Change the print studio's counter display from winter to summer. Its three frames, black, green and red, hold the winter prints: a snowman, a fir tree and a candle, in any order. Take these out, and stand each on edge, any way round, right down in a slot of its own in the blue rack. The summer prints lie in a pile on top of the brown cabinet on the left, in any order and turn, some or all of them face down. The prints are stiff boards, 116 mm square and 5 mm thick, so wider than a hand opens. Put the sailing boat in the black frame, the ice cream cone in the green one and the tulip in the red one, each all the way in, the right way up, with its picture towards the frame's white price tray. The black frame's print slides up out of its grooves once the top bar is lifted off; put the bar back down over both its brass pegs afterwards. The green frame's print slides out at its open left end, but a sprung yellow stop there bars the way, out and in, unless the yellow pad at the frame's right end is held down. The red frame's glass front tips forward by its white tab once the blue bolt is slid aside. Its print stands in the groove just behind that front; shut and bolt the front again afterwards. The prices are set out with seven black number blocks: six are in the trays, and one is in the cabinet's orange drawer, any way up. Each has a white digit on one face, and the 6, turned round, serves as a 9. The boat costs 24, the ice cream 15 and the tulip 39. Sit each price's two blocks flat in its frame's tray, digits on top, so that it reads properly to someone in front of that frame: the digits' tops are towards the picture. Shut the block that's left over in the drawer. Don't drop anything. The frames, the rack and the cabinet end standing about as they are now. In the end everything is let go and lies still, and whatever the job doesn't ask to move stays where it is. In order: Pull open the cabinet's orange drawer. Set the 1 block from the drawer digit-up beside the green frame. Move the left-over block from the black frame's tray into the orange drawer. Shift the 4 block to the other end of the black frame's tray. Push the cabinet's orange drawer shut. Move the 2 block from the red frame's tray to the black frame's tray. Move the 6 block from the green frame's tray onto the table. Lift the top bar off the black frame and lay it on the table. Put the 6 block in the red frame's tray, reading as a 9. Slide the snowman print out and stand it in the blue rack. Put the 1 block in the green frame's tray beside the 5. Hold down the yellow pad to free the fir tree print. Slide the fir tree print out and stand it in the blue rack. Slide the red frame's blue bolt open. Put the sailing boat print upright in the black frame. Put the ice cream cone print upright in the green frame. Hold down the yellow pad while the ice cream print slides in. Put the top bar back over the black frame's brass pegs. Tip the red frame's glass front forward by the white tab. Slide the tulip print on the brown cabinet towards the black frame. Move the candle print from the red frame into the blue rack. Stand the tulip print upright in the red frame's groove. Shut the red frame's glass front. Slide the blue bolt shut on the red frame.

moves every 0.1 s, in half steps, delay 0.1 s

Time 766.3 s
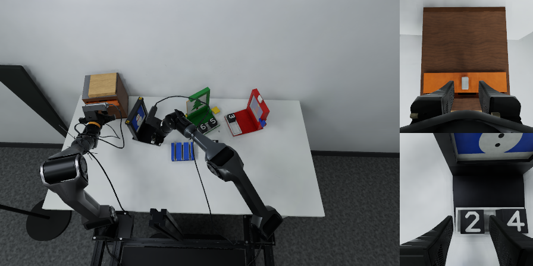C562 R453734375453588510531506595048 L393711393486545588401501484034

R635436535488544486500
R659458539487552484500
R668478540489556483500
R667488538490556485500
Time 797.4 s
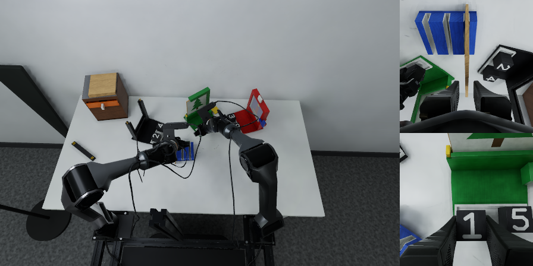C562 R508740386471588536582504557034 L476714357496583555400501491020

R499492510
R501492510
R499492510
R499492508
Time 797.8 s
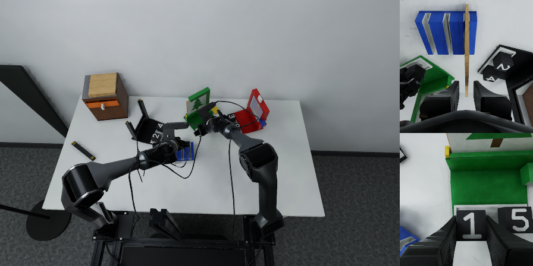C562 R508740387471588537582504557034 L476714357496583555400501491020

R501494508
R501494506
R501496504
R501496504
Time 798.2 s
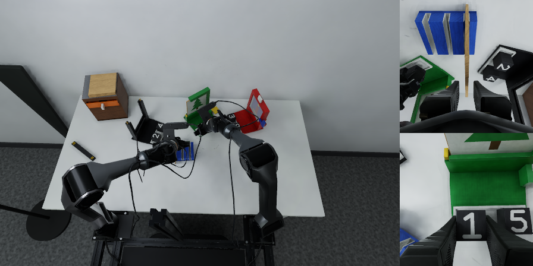C562 R508740387470588538582504557034 L476714357496583555400501491020

R500496502
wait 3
R500510502
R501520504498498500490
R501518504
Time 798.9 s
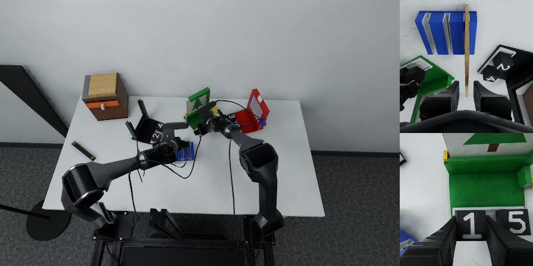C562 R508740388470587538582503556034 L476714357496583555400501491020

R500516500
R498508498
R498504498
R498504498
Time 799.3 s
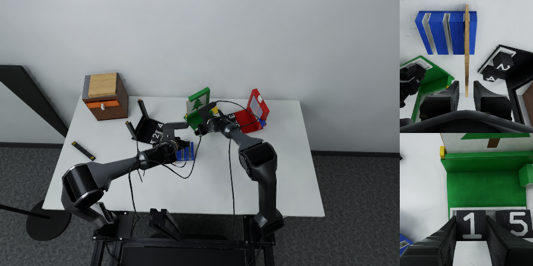C562 R509741388470588537582504557034 L476714357496583555400501491020

R498504498
R498504498
hold
R500510500
R500516500
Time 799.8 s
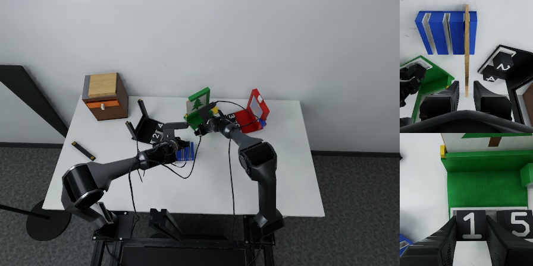C562 R508742388470588537582504557034 L476714357496583555400501491020

R500514500
R500510498
R502506498
R502504498
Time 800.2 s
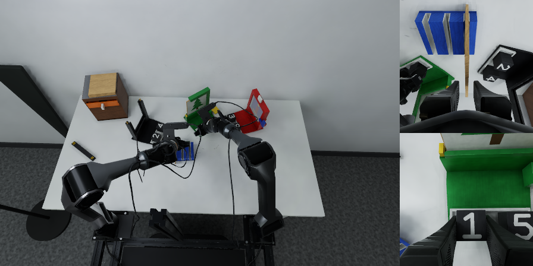C562 R508744389470588537582504557034 L476714357496583555400501491020

R502504498
R502504498
R502504498
R502504498
R502504498
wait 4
R500500498500500500516 L502492514498510502510
R500500498500500500516 L502486528496522503510
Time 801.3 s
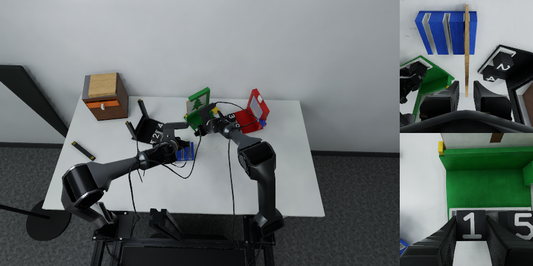C562 R508744388470588537582504557035 L476714357496583555400501493025

R500500500500500500513 L503476550495540505505
L504470568495554505500
R500474500 L509466575500562500500
R500452498 L511470575502562498500
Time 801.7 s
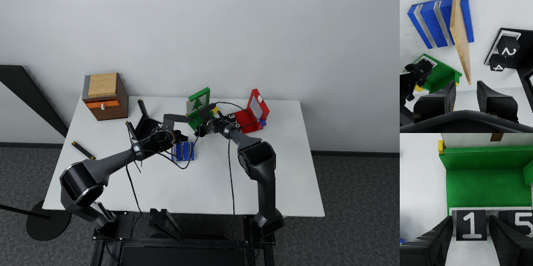C562 R508744388470588537582504557048 L476710366508585552402498518029

R502428502 L513480575505558495500
R503408506502498500500 L513490575507556493500
R524408537503478495460 L513500575510552488500
R544416564505458491460 L513502575514550486500
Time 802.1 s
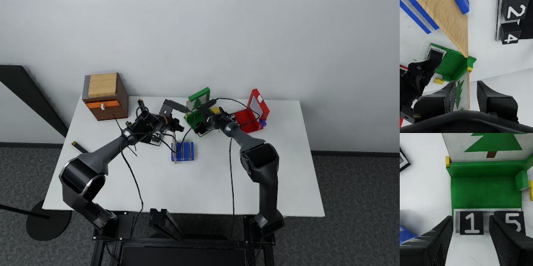C562 R508735389469588537581504558041 L478706376525584548411501545029

R562436588511436492467 L515504577518546483500
R567460597513424494486 L513502577521544481500
R560488590519420495500 L513506577525542480500
R552504579524424498500 L515508577529540479500
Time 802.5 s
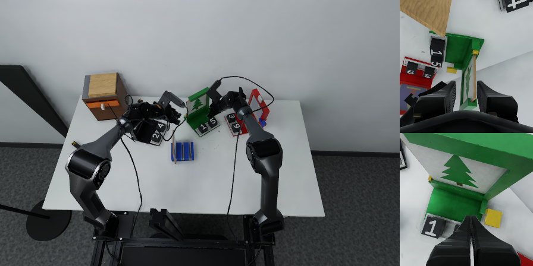C562 R518724406460586532558496581000 L480706387547576545427505568029

R530526552520444501500 L522518567524532484500
R511542531516462502500 L529526556520524487500
R498548512509480503500 L533532542509512491500
R491546505504488501500 L533536533503506495500
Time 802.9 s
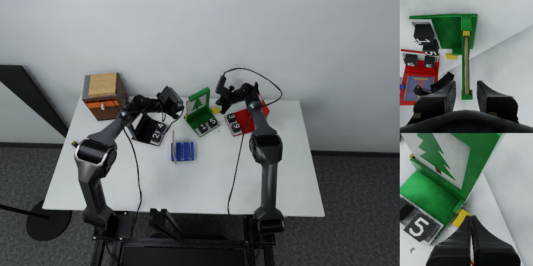C562 R525731417451582528531487594000 L484709398562564546441499581029

R492526503 L521526521
R494512499 L512518510
R494502499 L505510505
R494500499 L501508506
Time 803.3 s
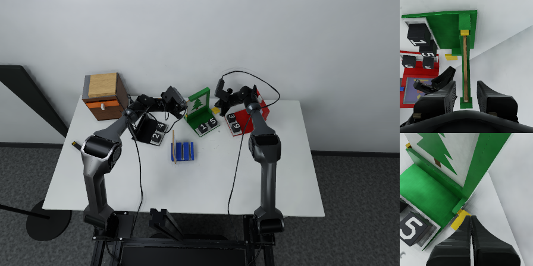C562 R524734417450582528530485594000 L486712400563564545442499582029

R494498499 L501508506
R496498499 L501510504
R496498499 L499508504
L500504502
hold
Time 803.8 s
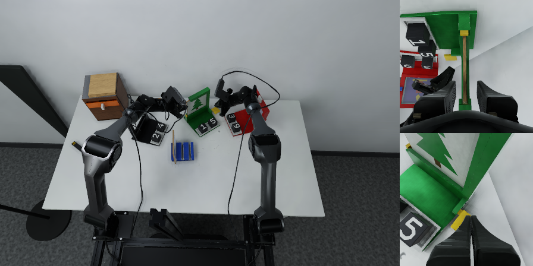C562 R524734417450582528530486594000 L486713400563564545441500581029

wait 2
R496514499 L509510507
R494528499 L520520515
R496538499 L527526520
R498542498 L529528520
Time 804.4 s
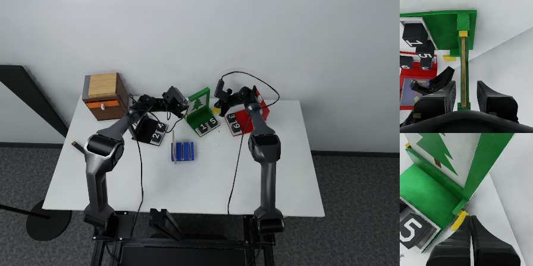C562 R523736417449581528529486594000 L488715402563564545442500581029

R500542498 L518516513
R500538498 L509506507
R500534500
R500532500
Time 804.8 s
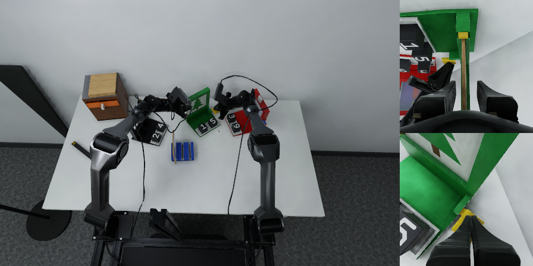C562 R523742417449581528529485594000 L491718404563564545442500581029

R500526498
R501526496
R501524494
R501522494
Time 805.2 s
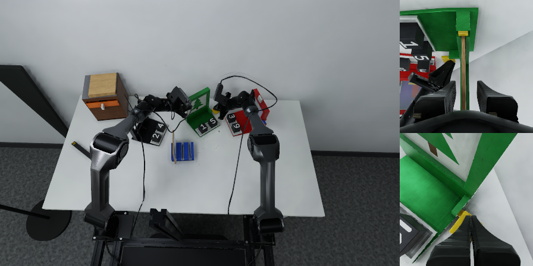C562 R523742418449581529530484594000 L491717404563564545441500581029

R501522494 L500500498500500500471
R501522494 L500500498500500500471
R501520494 L498500498500500500485
R501516494
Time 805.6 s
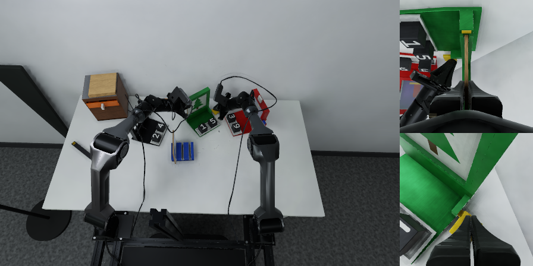C562 R523743418449581530530485594000 L492717404563564545442501581005

R501510494
R501508494
R501506494
R501506496
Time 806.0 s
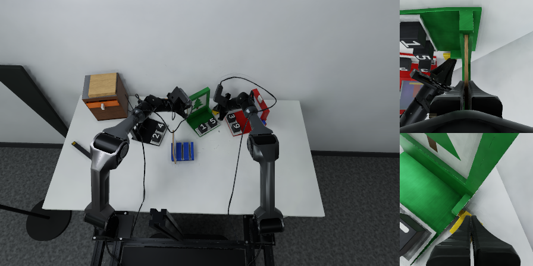C562 R523744417449581529530485594000 L492717404563564545442501581005

R501504496
hold
hold
hold
hold
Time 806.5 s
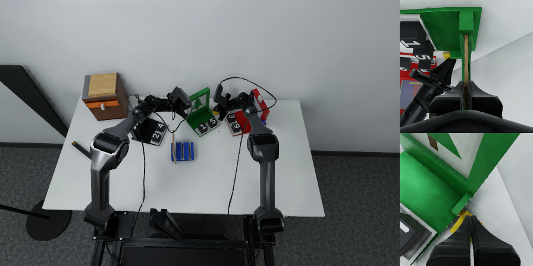C562 R523744417449581529530485594000 L492717404563564545441501581005

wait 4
L480500489
L463498479
L453498473
L455498472
L457498472
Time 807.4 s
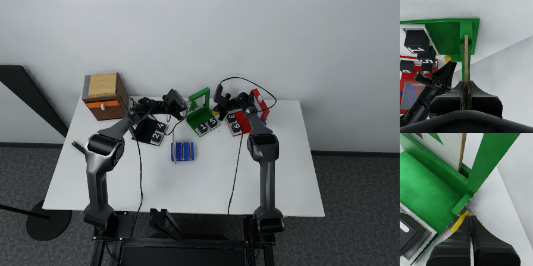C562 R523744417449581529530485594000 L486717400563564545441501581005

L457498472
L458498474
L456498474
L458498474
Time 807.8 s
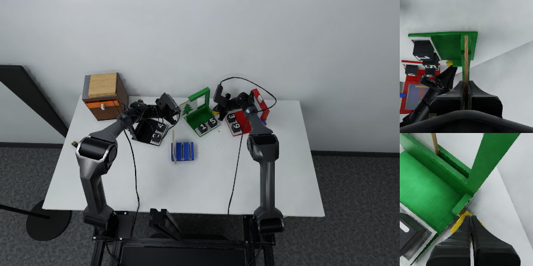C562 R523744417449581529530485594000 L478718394563564545441501581005

L458496474
L458496476
L458496476
L460494474
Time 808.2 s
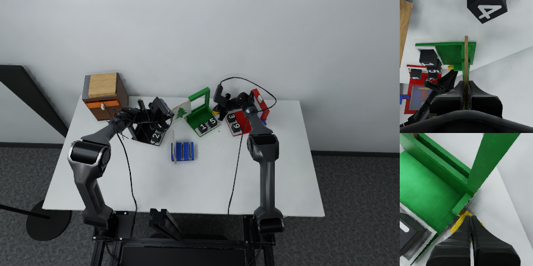C562 R523744417449581529530485594000 L471718389562564545441501581005

L460494474
L466480477
L473464482500502500496
R500484498 L490450485
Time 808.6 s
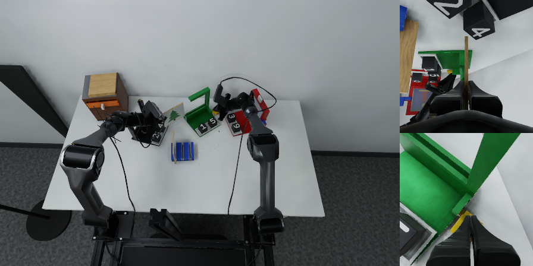C562 R523744417449581529530485594000 L464718386561564546440499580005

R500466498 L500446486
R500448498 L509458493
R500430498 L514470500501502496496
R501420504 L519474495509512507496
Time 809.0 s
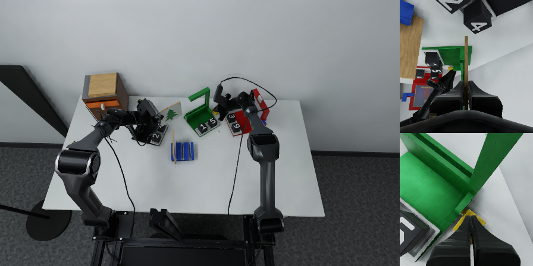C562 R523742416450582527530487595000 L462712384561565545440500580005

R499418506 L524472486519522519496
R514424498505516493528 L533462475532538538496
R529418494508532487528 L542454467544550552496
R557408475518554473519 L548450467551556559496
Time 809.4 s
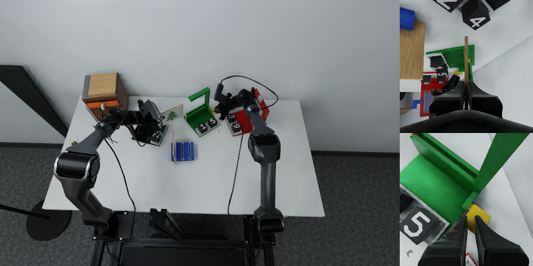C562 R525739413454585524531491594017 L464710381558569544452486586005

R579402462529568463500 L548452471554558563496
R592396452544568467500 L550456472554558563496
R598392449555562474500 L549458475556558562496
R599390445564552496500 L547462473554558561496
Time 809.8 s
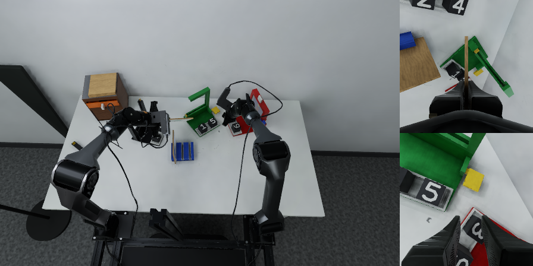C562 R538731400485590541556474578028 L472706373548576545495452587005

R598390441567544516500 L545464473552558561496
R594392439569538544500 L542470469548558564496
R592394440569536567500 L540474468544558564496
R590404440558526574500 L537478464540558565496
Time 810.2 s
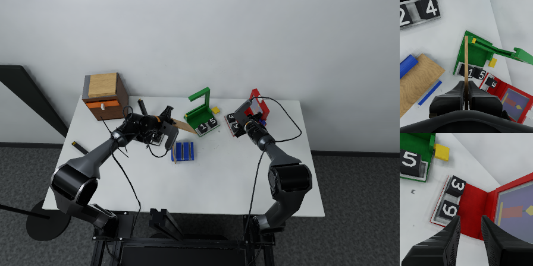C562 R557721385495574567576459550028 L477705366536579549545439565005

R590412440545520574500 L534482458538556567496
R578434452524508565500 L530486455537554571496
R565454462505498558500 L526488456535552572496
R541474492497494545500 L516496455531544574496
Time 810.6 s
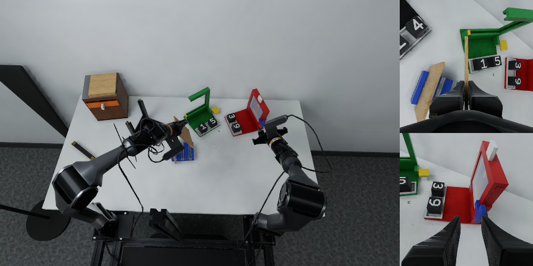C562 R577715372480556580594489531028 L482705357521581555587459527005

R525486517495494533500 L509506452526534577496
R506492542501496518500 L505526463520520564496
R494490555505498509500 L500542474515508548496
R495482545509498503500 L501548490510502525496
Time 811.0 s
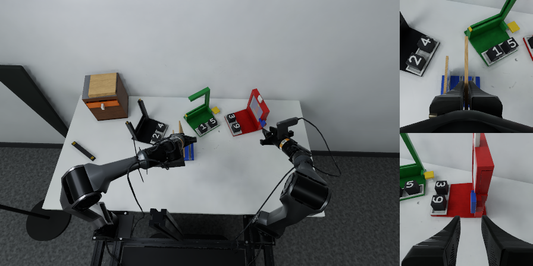C562 R579719373470558576594504534028 L482708351503579562599490508005

R499470535512500500500 L501552496506500513496
R506464525512502498500 L506536501
R507464523512502498500 L510518501
R509464521512502498500 L512504500
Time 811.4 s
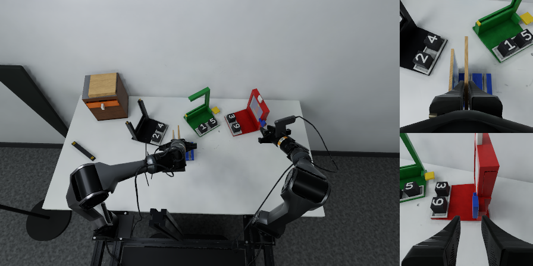C562 R578721376469558575594506534028 L480715350496577563600498509005

R509464521510502499500 L510502501
R507470517508500499500 L510502501
R501478510506500501500 L510502501
R499488504 L508500501
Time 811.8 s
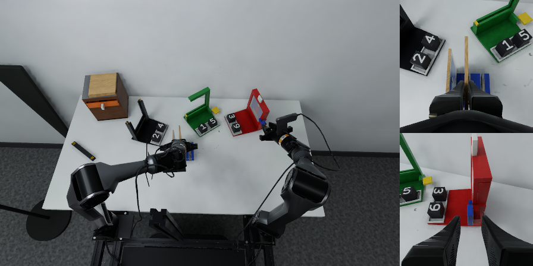C562 R579717378470556577594504534028 L481715350497577564600498508005

R496492501 L506500501
R496492501 L504498501
R498494500 L502496502
R498496500 L502496502
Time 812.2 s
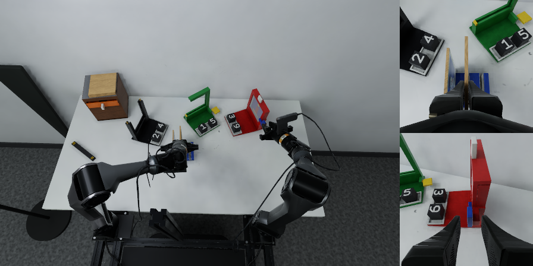C562 R579717378469555578594504534028 L482716349497577564600498507005

L502496502
hold
hold
hold
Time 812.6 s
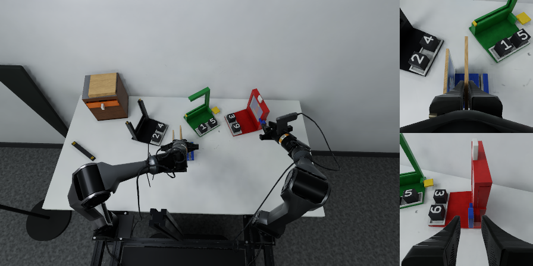C562 R578717378469555578594504535028 L482715350497577564600498507005

hold
R498506510 L495512507
R493514523 L490522514502496500496
R492520529 L490532516
R491528532 L490540516504496501496
R497526519 L490540512
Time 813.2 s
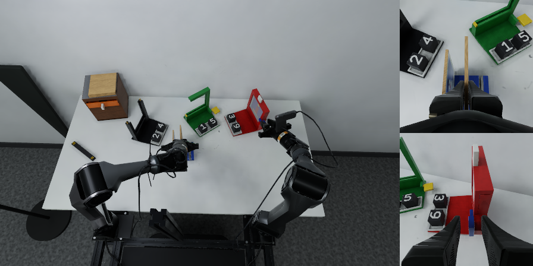C562 R577717383468553579594505535028 L482718352497575566600497508005

R501522510 L490540512
R504518501 L495526505502500502496
R506518501 L497516496500502502496
R506518499 L497510494
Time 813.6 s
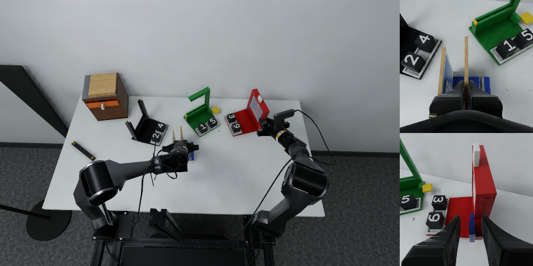C562 R576718384468553579594505535028 L482722353497574567600497508005

R506518499 L495508495
R504514499 L495508495
R502508500 L495508495
R500504500500500500472 L495508497
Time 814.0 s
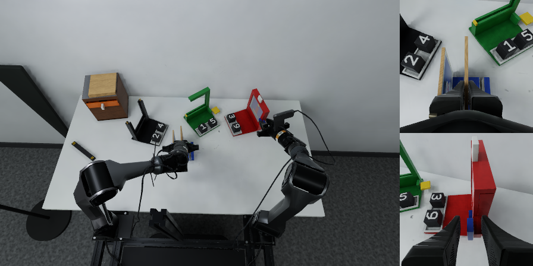C562 R577719384469554578594504534028 L482722353497574567600497508005

R500500500500500500472 L495508495
R500500500500500500486 L495508497
R500500500500500500493 L496506499
R500500500500500500493
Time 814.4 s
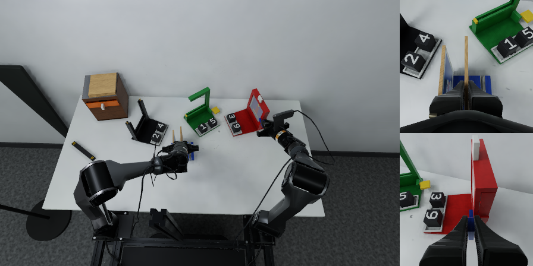C562 R577720384469554578594504534008 L482723352497575567600498507005

R500500500500500500493
R506498485
R510496472
R509498466
R511498464
